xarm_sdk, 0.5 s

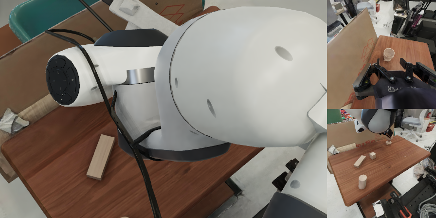R 666 -35 89, 22 -70 -68, -95 -31 2, 76. Camera 259 283 822, 38 -28 -88, -60 -80 0
arm.set_servo_cartesian([666.3, -35.1, 88.8, 178.6, -47.4, -71.2])
arm.set_gripper_position(728)

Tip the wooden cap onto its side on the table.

arm.set_servo_cartesian([668.2, -42.8, 85.3, 179.8, -50.1, -74.2])
arm.set_gripper_position(736)
